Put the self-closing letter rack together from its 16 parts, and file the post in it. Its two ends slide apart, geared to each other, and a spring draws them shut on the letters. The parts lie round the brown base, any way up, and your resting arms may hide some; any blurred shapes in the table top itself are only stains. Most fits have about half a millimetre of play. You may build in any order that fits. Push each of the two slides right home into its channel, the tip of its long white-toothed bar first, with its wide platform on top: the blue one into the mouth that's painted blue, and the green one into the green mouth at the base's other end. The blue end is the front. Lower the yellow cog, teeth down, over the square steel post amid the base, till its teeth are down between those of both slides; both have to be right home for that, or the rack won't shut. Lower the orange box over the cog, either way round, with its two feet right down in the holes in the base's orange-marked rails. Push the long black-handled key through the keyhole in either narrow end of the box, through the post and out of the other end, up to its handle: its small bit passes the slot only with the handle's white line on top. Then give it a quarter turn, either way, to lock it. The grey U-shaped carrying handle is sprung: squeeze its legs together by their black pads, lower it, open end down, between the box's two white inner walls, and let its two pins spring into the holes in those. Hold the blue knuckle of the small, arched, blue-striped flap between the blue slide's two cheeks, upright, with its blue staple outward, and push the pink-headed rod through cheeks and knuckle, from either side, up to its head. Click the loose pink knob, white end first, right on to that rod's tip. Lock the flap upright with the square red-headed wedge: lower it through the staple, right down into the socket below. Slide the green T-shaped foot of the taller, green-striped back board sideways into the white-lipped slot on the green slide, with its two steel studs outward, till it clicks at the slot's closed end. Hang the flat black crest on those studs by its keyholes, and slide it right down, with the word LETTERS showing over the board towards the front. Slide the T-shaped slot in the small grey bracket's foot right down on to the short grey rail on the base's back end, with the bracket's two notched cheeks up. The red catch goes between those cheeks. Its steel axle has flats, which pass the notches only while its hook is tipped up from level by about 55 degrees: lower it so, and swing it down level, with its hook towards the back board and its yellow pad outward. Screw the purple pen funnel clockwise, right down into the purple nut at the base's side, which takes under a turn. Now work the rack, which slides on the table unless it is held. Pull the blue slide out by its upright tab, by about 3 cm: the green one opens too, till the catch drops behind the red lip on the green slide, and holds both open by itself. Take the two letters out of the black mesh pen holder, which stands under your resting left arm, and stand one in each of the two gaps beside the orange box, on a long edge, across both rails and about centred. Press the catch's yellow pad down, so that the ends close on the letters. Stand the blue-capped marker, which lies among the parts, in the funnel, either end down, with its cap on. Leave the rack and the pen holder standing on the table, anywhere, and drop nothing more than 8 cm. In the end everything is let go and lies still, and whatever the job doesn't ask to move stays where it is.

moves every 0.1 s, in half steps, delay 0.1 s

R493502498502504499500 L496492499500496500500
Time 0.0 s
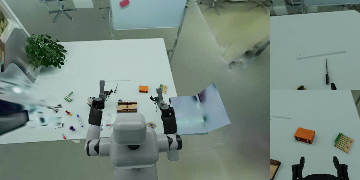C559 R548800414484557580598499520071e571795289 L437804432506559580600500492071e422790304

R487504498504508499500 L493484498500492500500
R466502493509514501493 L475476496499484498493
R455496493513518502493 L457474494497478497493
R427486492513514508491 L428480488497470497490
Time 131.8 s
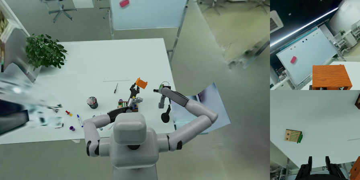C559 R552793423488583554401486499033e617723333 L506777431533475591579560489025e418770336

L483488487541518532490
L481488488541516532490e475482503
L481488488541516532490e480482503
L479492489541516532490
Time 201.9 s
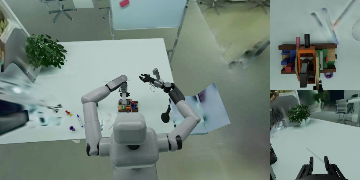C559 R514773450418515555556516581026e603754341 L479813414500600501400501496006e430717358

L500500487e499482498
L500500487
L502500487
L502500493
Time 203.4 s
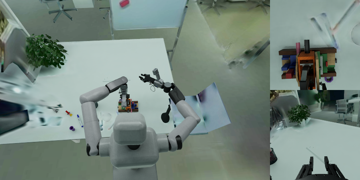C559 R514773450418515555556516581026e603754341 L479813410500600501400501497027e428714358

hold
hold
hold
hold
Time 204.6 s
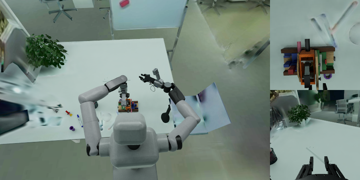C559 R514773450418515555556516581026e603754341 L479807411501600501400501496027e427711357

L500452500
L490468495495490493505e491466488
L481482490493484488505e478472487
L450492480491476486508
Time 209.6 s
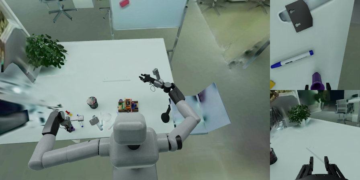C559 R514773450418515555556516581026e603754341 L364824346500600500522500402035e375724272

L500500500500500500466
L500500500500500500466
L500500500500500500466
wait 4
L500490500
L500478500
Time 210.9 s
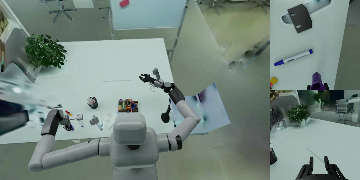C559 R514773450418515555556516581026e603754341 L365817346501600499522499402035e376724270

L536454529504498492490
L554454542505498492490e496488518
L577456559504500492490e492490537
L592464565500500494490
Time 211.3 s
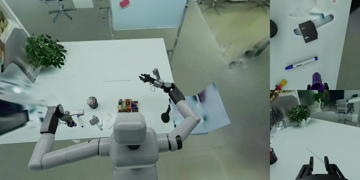C559 R514773450418515555556516581026e603754341 L375807354507600502525500403035e375723274

L603470573501502491490
L604472577502502493490
L606478576501500496490
L609482578
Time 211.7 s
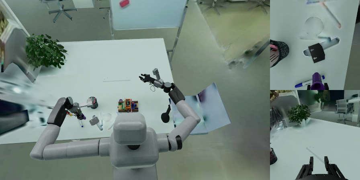C559 R514773450418515555556516581026e603754341 L396802369512599502526498404035e374724288

L608488576499500498490
L609490578
L607494578500500500490
L607496578
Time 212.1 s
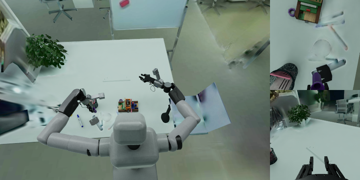C559 R514773450418515555556516581026e603754341 L418800384513599501528497404035e378726309

L609500578499500503490
L608504576
L608510576499502504490e572486612
L606514574498500505490e583482606
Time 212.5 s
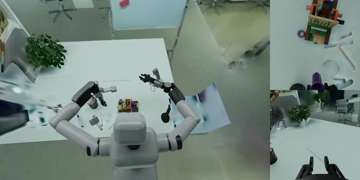C559 R514773450418515555556516581026e603754341 L437801397511599500529497404035e387727328

L592516571499500509490
L588522566501500508490
L577530555500500506490
L568536548500500506490e584496555
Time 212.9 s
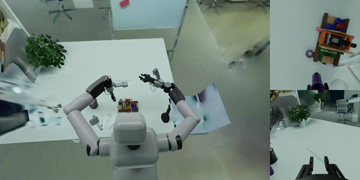C559 R514773450418515555556516581026e603754341 L456805411507600499529497404035e403726346

L552538537501500508490e573494542
L537536531502500510490
L525534521
L516536509499500504490
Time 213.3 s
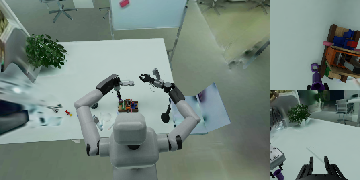C559 R514773450418515555556516581026e603754341 L466813418502600500529499404035e417727354

L506526504
L504518501e512492504
L499508503e505486502
L496498506
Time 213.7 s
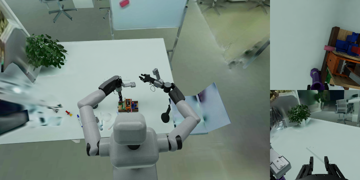C559 R514773450418515555556516581026e603754341 L467818418501600499529499404035e421729356

L498496505
L501496502
hold
hold
hold
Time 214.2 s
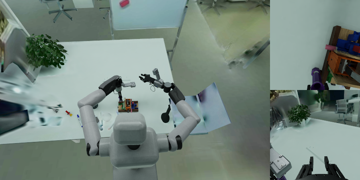C559 R514773450418515555556516581026e603754341 L467818419500600500529499404035e422728356

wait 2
L500504500
L498508501
L498512501
L499514498
L501514497
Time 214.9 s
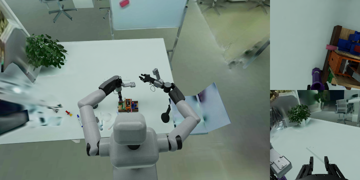C559 R514773450417515555556516581026e603754341 L467819419500600500530500404035e422729356

L502514499
L502514499
L500516500e505496502
L500500500
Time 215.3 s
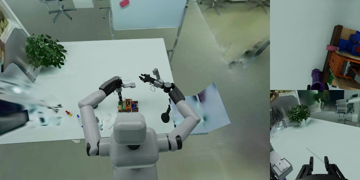C559 R514773450417515555556516581026e603754341 L467821419501600500530499405035e422729356

L500500500500500500490
hold
hold
hold
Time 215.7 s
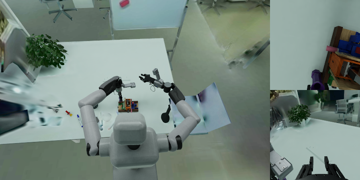C559 R514773450417515555556516581026e603754341 L467821419501600500530499405035e422728356

hold
L497502499500510500490
L496502499500520500490
L496502499500530500490
L496502499501536502490
L497502499501538502490
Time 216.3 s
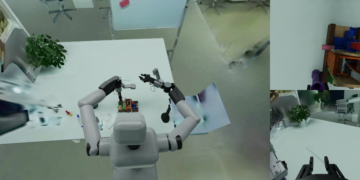C559 R514773450417515555556516581026e603754341 L467821419502600499511499401035e422727356

L497502499501538502490
L498502501501538502490
L498504501501538502490e512482504
L496504501501538502490e512480504
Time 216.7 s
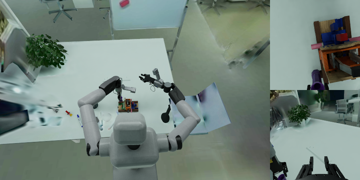C559 R514773450417515555556516581026e603754341 L467821419502600499483499402035e423725357

L496502501501540502490
L496502501501540502490
L496504501501538502490
L498504501501538502490
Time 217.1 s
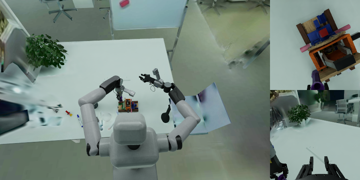C559 R514773450417515555556516581026e603754341 L467821419502600499458499409035e425722357

L496504501501538502490
L496504501501538502490e514486503
L498504501501538502490e517484505
L496504501503538503490
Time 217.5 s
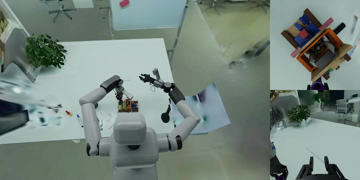C559 R514773450417515555556516581026e603754341 L467821419501600498432499427035e427721358

L498504501503538501490
L498504501501538502490
L499504503501538502490
L499504503501538502490
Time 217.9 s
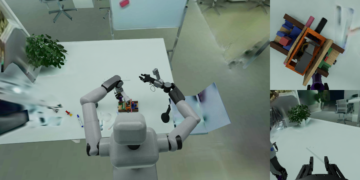C559 R514773450417515555556516581026e603754341 L467821419500600499414499449035e428720358

L498504501500538500490
L498504501500538500490
L498504501501536502490
L500504500501538502490
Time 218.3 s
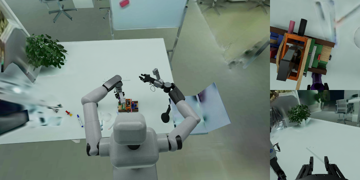C559 R514773450417515555556516581026e603754341 L467821419500600499403500475035e430720358

L500502500500538500490
L500502500500536500490e498514501
L500504500501538502490e497514499
L500502500502536499490
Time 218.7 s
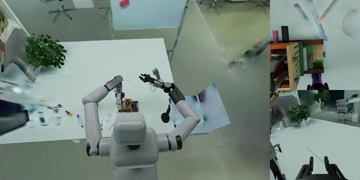C559 R514773450417515555556516581026e603754341 L467821419499600499400499504035e431721359

L498502501500536500490
L500502500500536500490
L500502500500538500490
L500502500500538500490
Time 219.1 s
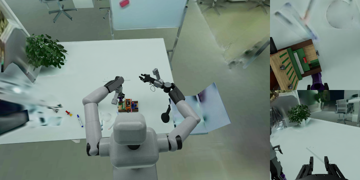C559 R514773450417515555556516581026e603754341 L467822419499600500405499532035e431723359

L500502500500536500490
L500502500500536500490e513484502
L498502501501538502490
L498502501501538502490
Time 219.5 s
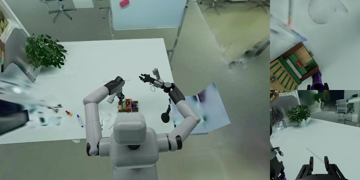C559 R514773450417515555556516581026e603754341 L467822419499600500417500556035e432722359

L500502500500538500490
L500502500501538502490
L498502501503540501490
L500502500503540501490
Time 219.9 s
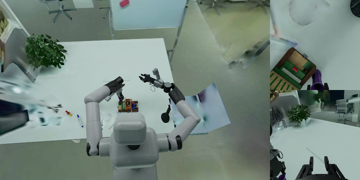C559 R514773450417515555556516581026e603754341 L467822419500600500433500574035e435719359

L500502500501540502490
L498502501501540502490
L498502501501540502490e496506499
L498502501501540502490e489510500
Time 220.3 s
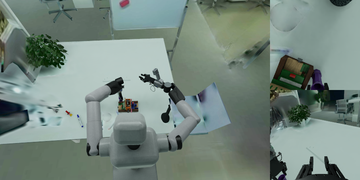C559 R514773450417515555556516581026e603754341 L467822419500600500458499591035e437716359

L501502502500536500490
L498502501500536500490
L498502501503538501490
L500502500503538501490e487508498
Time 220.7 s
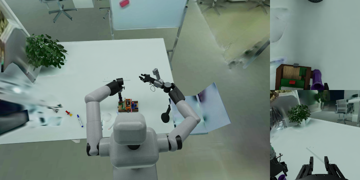C559 R514773450417515555556516581026e603754341 L467822419500600501487499599035e435717359

L500502500501540502490e487512498
L501502502499536498490
L499502503500536500490
L498502501502538499490
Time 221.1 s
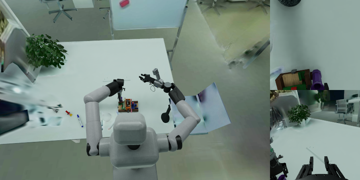C559 R514773450417515555556516581026e603754341 L467822419500600501512499599035e434717359

L498502501503540501490
L499502503500538500490
L501502502500538500490
L501502502503538501490
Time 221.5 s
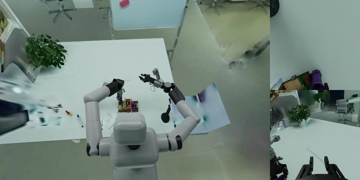C559 R514773450417515555556516581026e603754341 L467822419501600500543499590035e434716359

L501502502503538501490
L501502502501538502490
L501502502500538500490e515486501
L501502502502538499490e515484501
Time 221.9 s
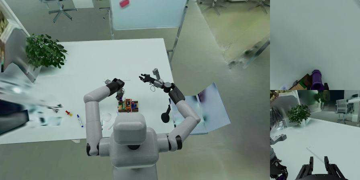C559 R514773450417515555556516581026e603754341 L467822419501600501566499575035e435715359

L499502503503538501490
L501502502501522502490
L501502502501508502490
hold
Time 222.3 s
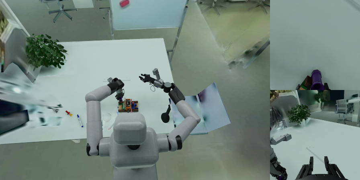C559 R514773450417515555556516581026e603754341 L467822419501600501578499563035e438712359

hold
hold
L500502500502500499523
L500502500502500499523
L498502501500500500520
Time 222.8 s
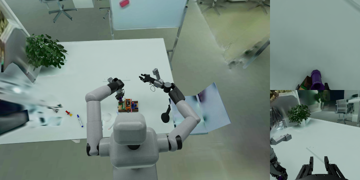C559 R514773450417515555556516581026e603754341 L467823418501600501578498562052e438712359

L497498503501500502505
hold
hold
hold
